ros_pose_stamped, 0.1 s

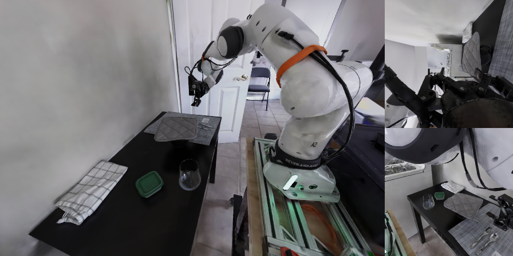R 447 -281 215, 15 99 -7, 1 -8 -100, 87. Camera 213 416 481, 28 -80 -54, -95 -30 -4
pose: {position: {x: 0.4472, y: -0.2807, z: 0.2150}, orientation: {x: -0.732, y: 0.044, z: -0.059, w: 0.678}}
gripper: {position: 0.0872}

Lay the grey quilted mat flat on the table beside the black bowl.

pose: {position: {x: 0.4482, y: -0.2860, z: 0.2061}, orientation: {x: -0.729, y: 0.050, z: -0.047, w: 0.681}}
